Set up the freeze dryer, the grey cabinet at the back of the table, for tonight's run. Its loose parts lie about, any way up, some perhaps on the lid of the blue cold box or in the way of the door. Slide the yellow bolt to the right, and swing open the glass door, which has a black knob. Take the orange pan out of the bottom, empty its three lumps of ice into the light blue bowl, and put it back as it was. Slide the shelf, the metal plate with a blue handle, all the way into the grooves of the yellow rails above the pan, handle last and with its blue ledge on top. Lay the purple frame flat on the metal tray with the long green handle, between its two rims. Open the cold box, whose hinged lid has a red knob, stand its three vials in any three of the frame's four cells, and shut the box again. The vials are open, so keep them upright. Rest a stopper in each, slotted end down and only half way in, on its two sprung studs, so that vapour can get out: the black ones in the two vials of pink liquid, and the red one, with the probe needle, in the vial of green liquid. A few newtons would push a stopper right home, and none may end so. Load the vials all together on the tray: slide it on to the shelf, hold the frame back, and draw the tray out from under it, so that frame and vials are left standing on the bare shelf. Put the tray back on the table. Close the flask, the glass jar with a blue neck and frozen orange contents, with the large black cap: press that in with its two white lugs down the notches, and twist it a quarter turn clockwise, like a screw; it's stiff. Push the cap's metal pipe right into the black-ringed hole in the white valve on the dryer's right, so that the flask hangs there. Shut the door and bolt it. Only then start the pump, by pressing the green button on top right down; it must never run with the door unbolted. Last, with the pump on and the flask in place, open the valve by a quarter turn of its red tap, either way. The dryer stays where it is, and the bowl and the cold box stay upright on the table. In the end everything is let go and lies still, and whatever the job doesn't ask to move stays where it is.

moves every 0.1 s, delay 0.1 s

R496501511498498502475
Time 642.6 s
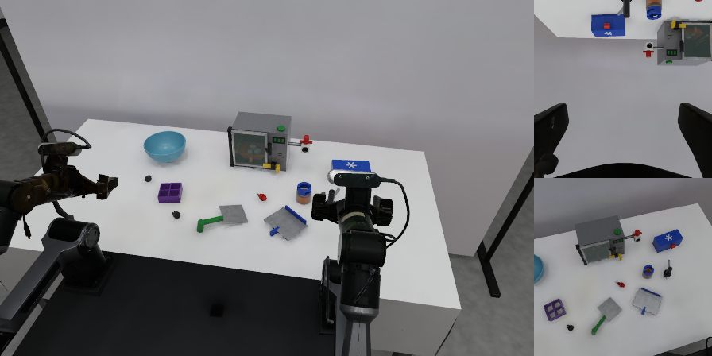C541 R545643397515542590401500516100 L401649424524554580406494533100

R493501522496496503475
R490501531495495505462
R489500535496494505473
R488502539496493506475
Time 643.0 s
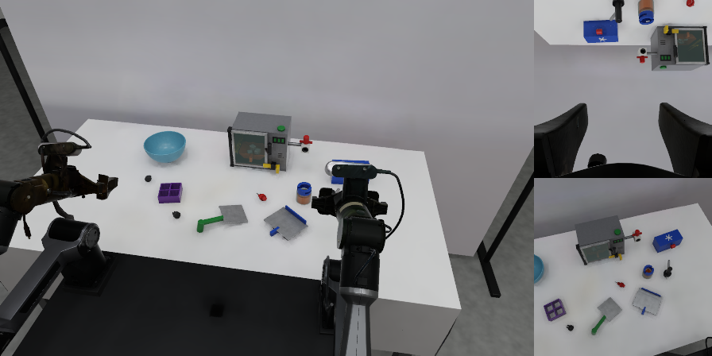C541 R543644405509548587401496512051 L401649424524554580406494533100

R487505542496492507487
R488505538496493507494
R488509538495493507487
R488514538494494507488
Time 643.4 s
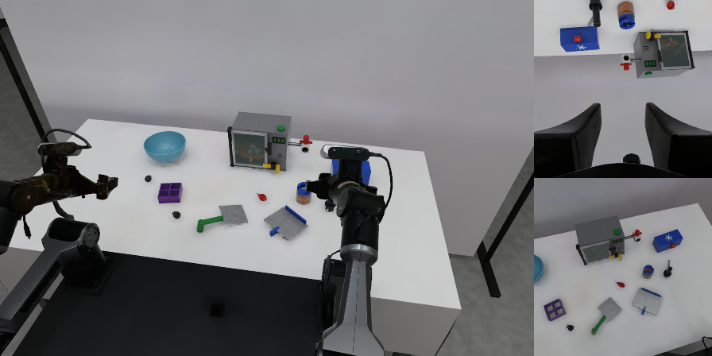C541 R539646417497554584401488504033 L401649424524554580406494533100

R487518540493494508493
R490513530495496506500
R490515529495496505500
R490519531494497505500
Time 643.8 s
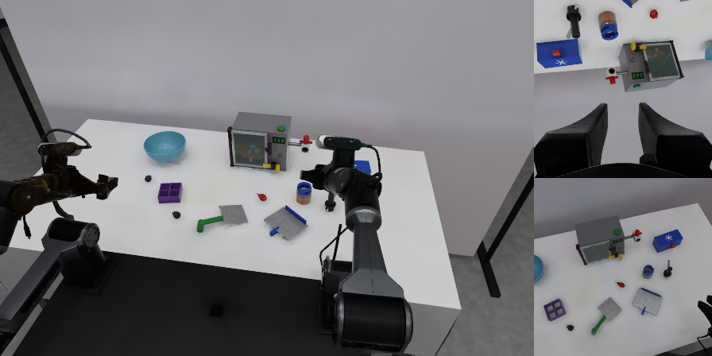C541 R535652427488560579402481500027 L401649424524554580406494533100

R489523535493497506500
R492517527495498504500
R492516528496498503500
R490517531496499502500
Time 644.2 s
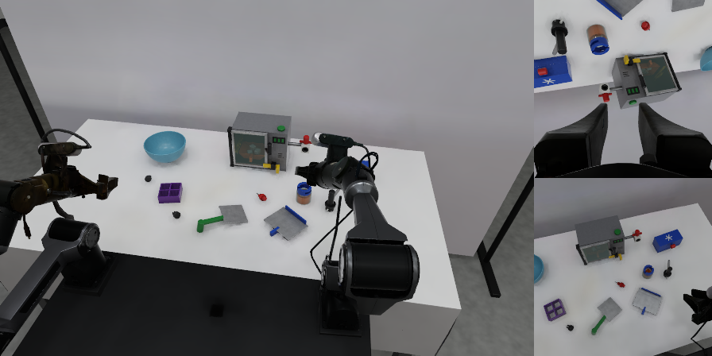C541 R532660435482567572403475499027 L401649424524554580406494533100

R489520537495499502500
R492514530
R493515530498500500500
R491517532499501499500
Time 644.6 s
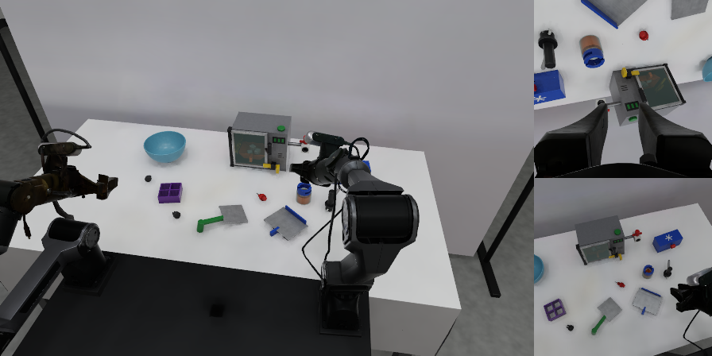C541 R528667444480571567404473500027 L401649424524554580406494533100

R490521537498501498500
R493515529
R493516530500501497500
R491518532500502496500
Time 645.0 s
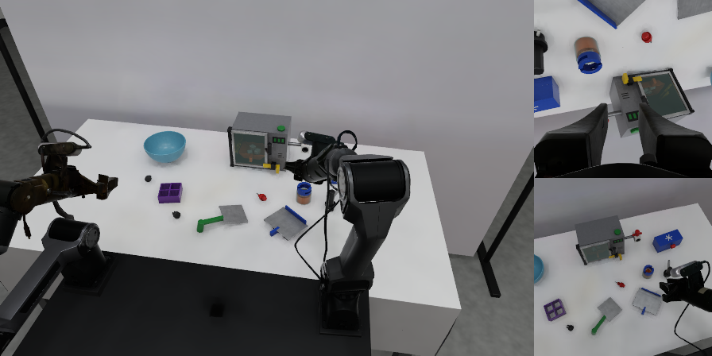C541 R525674454482574565403475502027 L401649424524554580406494533100

R490522537500502495500
R493516529500502496500
R493516529501503496500
R491518532502503495500
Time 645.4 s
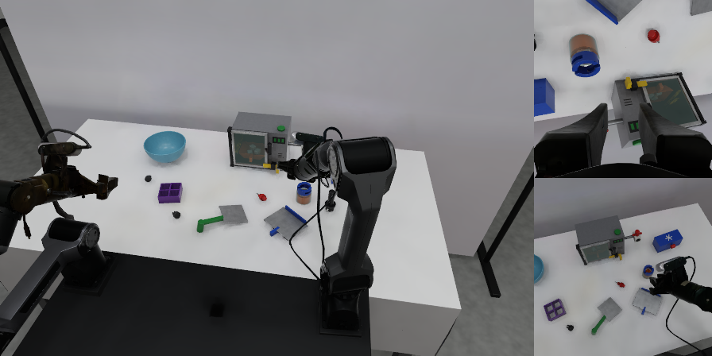C541 R523681463486576564402479504027 L401649424524554580406494533100

R490522537502504495500
R493516529502503496500
R493516529503504497500
R491518532504504496500
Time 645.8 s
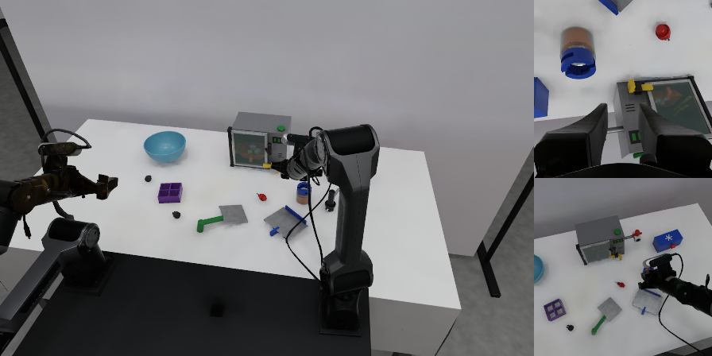C541 R520689472492576565401484507027 L401649424524554580406494533100

R489522537505505496500
R492516529505503496500
R492516529505503495500
R491518532506503494500
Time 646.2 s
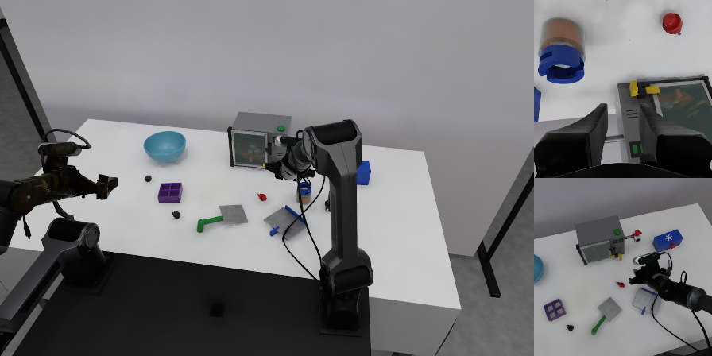C541 R517696481498574567401488511027 L401649424524554580406494533100

R490521536507504493500
R492516528506503495500
R493514526506503495500
R493513525506504495500
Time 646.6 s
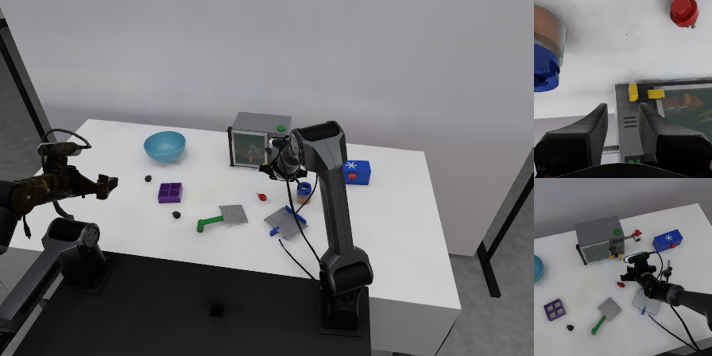C541 R514703490504571571401493513027 L401649424524554580406494533100

R494513525506504495500
R495512522505504495500
R495508517504503496500
R496505515504502496500
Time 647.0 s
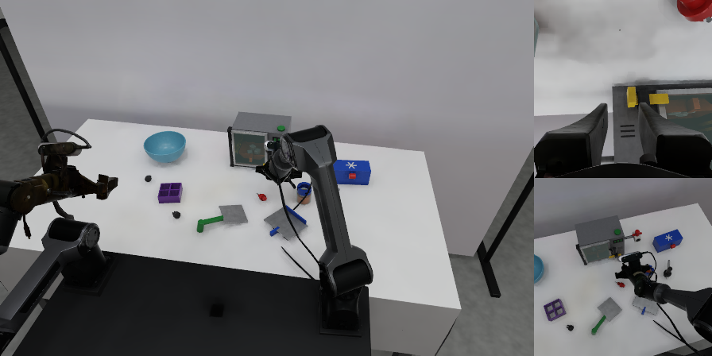C541 R512709497511567573402496518027 L401649424524554580406494533100

R497504512503502497500
R497503511503502497500
R497503510503501497500
R497503509503501498500
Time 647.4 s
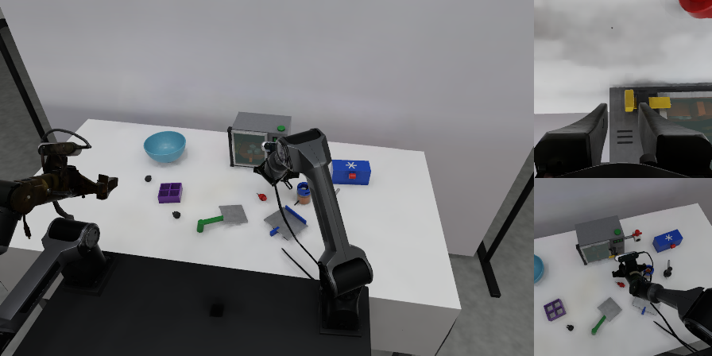C541 R511711500514565575402498520027 L401649424524554580406494533100

R497503509503501498500
R498502509503501498500
R498500507502501498500
R498498504
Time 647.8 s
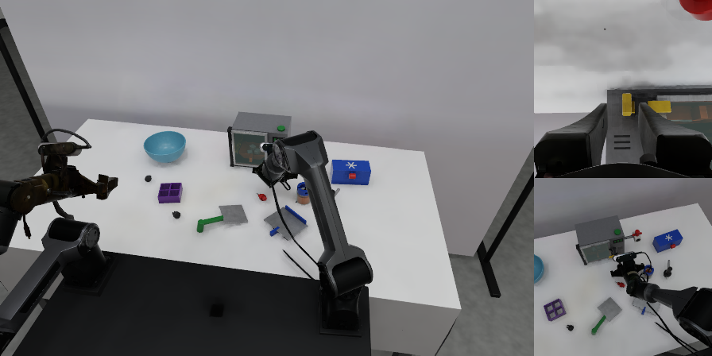C541 R511712502515564575402499521027 L401649424524554580406494533100

R499497503
R499497502
R499497502
R499497503
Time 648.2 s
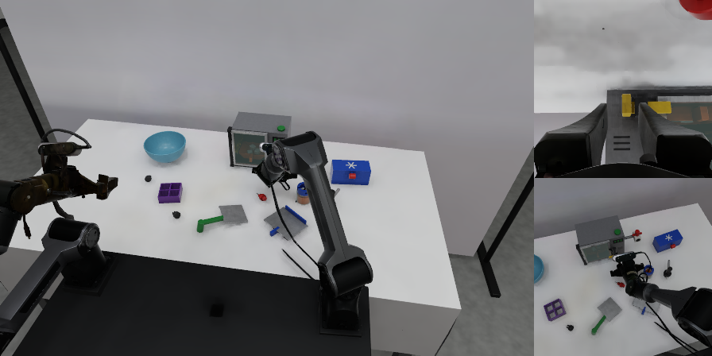C541 R511712502516564575402500521027 L401649424524554580406494533100

R499498502
hold
hold
hold
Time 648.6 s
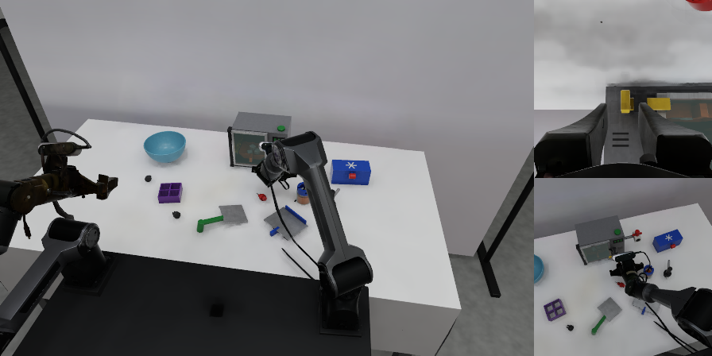C541 R511712503516563576402500521027 L401649424524554580406494533100

hold
R500505506
R501508510
R501509511
R502508510
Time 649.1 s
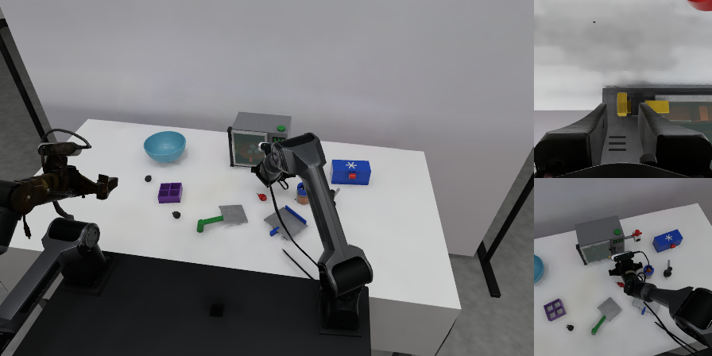C541 R510713505516562577402500520027 L401649424524554580406494533100

R503507509
R504507508
R503506506
R503507505
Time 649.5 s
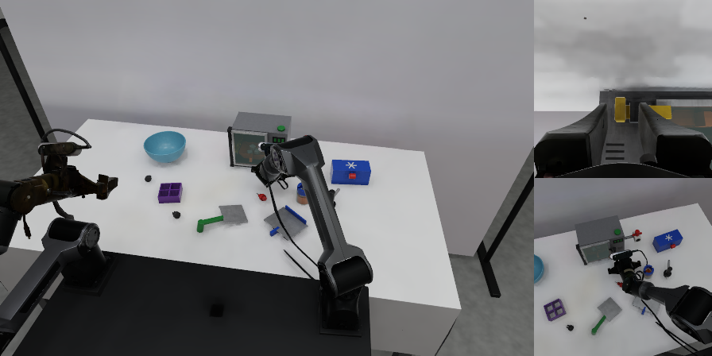C541 R510715508517562577402501521027 L401649424524554580406494533100

R502507505
R502507506
R502506504
R501504501
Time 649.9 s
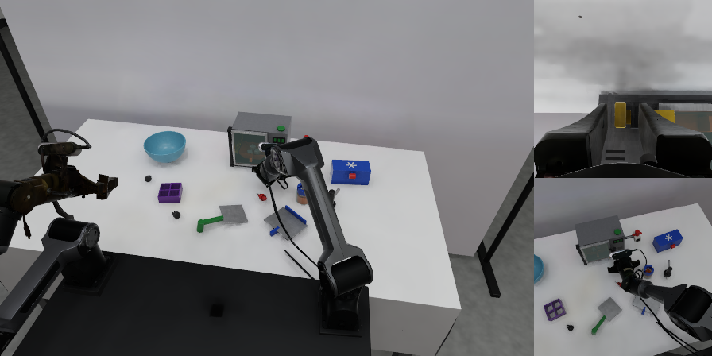C541 R511717510517562577402501521027 L401649424524554580406494533100

R501503500
R501503500
R501503500
R501503499
R501502499499499501495
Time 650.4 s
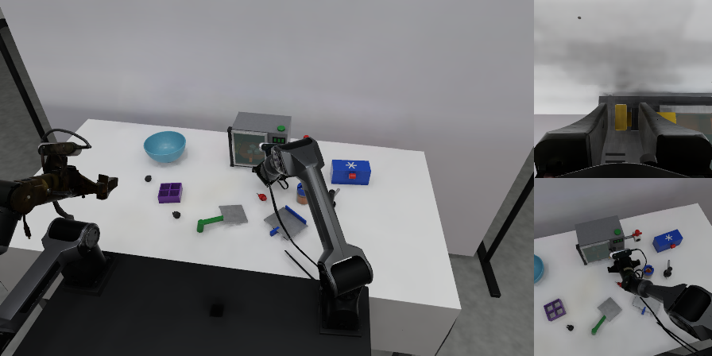C541 R511717510517562576402501521027 L401649424524554580406494533100

R500501500500499501495
R500501500500500500490
R500500499500500500490
R500501499500500500490
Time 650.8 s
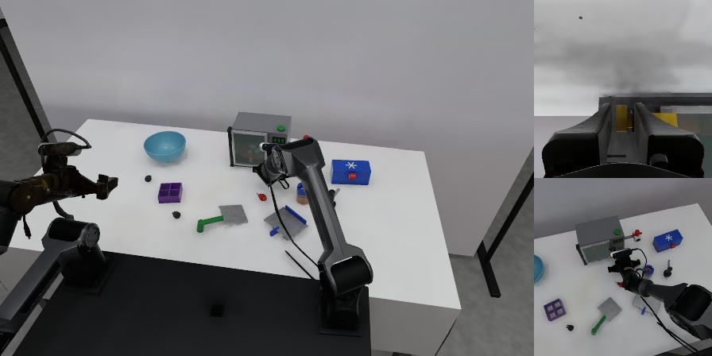C541 R511717510516562576402500520014 L401649424524554580406494533100

R500501499500500500493
R500501499500500500494
R499500499500500500495
R499500499500500500495
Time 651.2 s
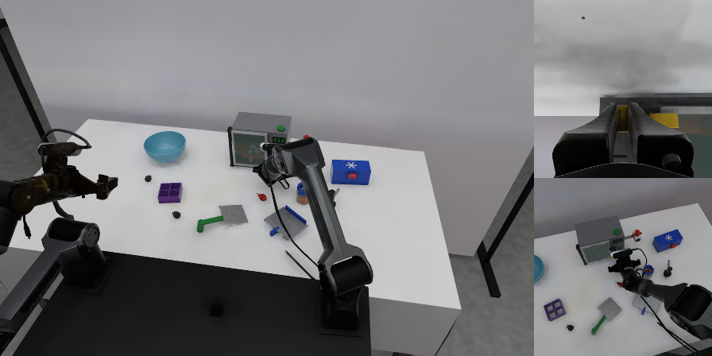C541 R511717510516562576402500520010 L401649424524554580406494533100

R499500499500500500495
R499500499500500500505
hold
hold
hold
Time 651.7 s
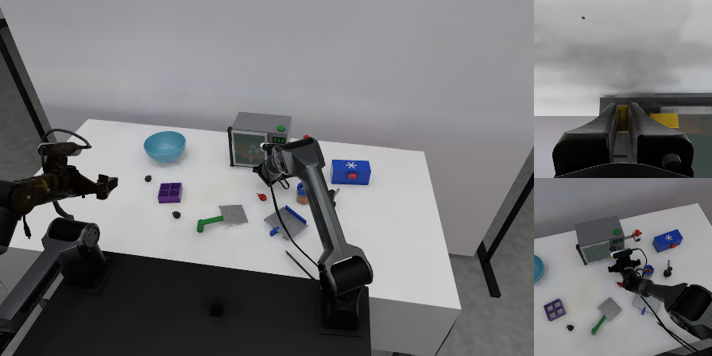C541 R511717510516562576402500520010 L401649424524554580406494533100

R504500499
R508500498
R510501498
R511501497
R510500498
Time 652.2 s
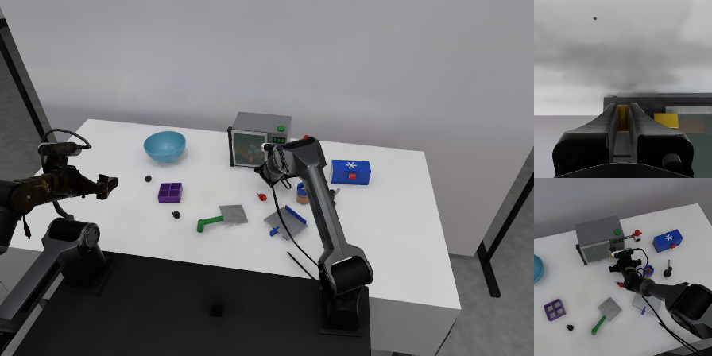C541 R513717510516562577402500520010 L401649424524554580406494533100

R510500498
R510501497
R510501498
R507500498
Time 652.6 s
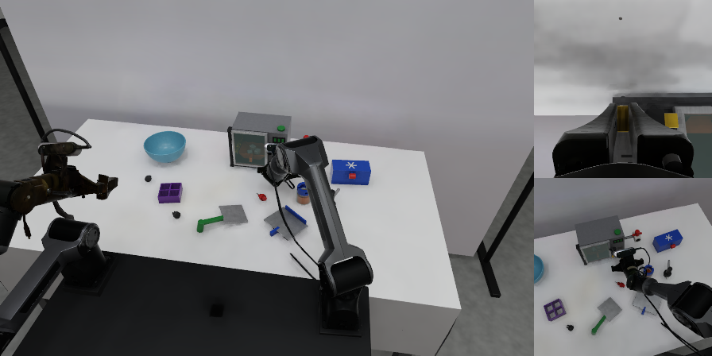C541 R515717509516562577402500520010 L401649424524554580406494533100

R505501498
R503500499
R503500499
R503500499
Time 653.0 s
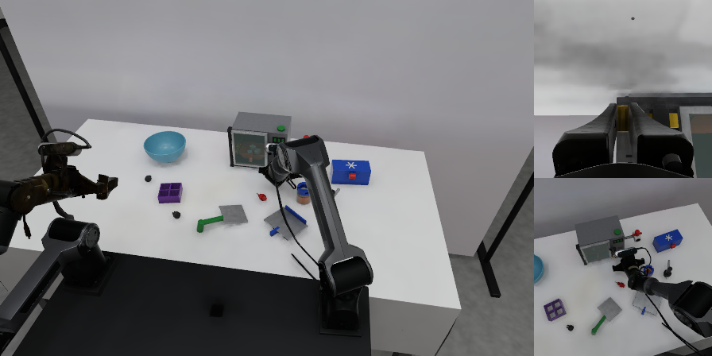C541 R516717509516562577402500520010 L401649424524554580406494533100

R503501499
R502501499
R502500499
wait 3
R500501499500500500514
R500500499500500500514
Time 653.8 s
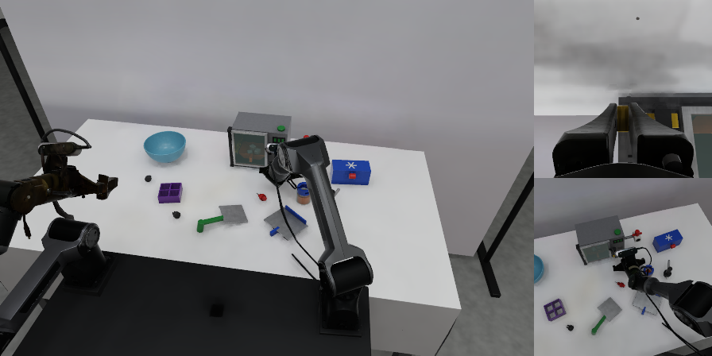C541 R516717509516562576402500520014 L401649424524554580406494533100

R500500501500500500510
R499496504
R499495505
R499495505
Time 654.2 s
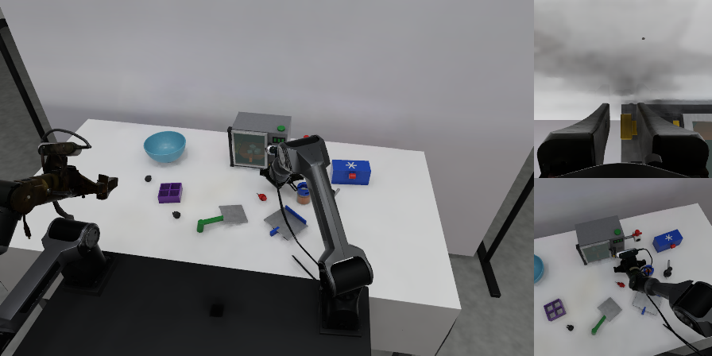C541 R517719507516564575402500520023 L401649424524554580406494533100

R499496504
R499497502
hold
hold
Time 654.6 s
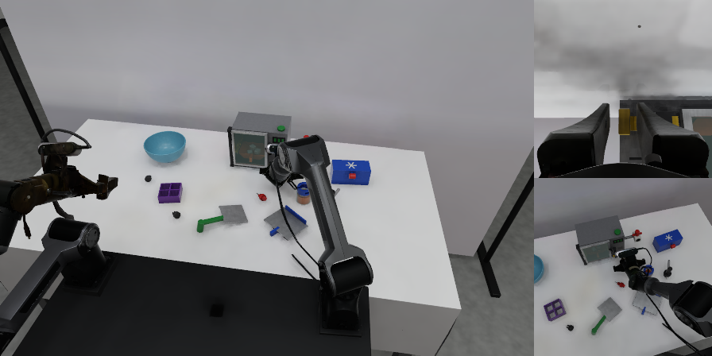C541 R517718508516563576402500520023 L401649424524554580406494533100

hold
R498492491 L510504507495505501500
R496484480 L520507515490510502500
R502473478502501501500 L527509520487513502491
R507466481503502501500 L530507522488513501491
R510465486504503501500 L528505521490511500494
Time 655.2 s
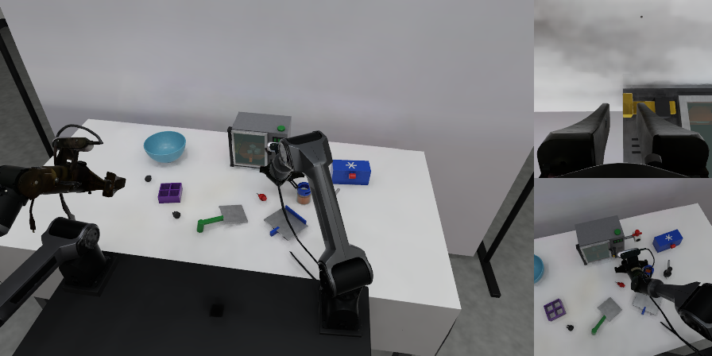C541 R517710503516562577402498521023 L407652429531566568410497544091

R515464491505503501500 L529505521491510499492
R521464493505504501500 L530504523491510499493
R525463494506505501500 L532504525491510499500
R519473496504504500500 L524501520495507499500
